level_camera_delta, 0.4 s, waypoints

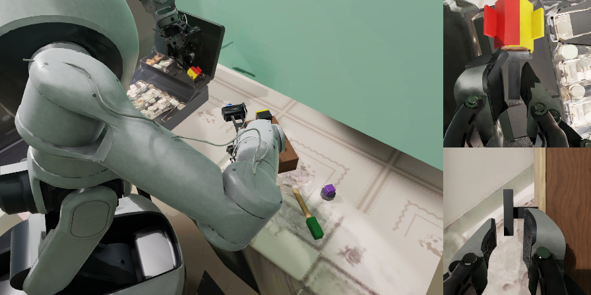R 53 781 707, -17 77 62, 96 -1 27, 24. L -129 717 1054, 38 81 -45, -77 0 -64, 10. Camera 844, 0 74 67, 100 0 0

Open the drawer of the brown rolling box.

R497514500500500501499 L499523499500500501490
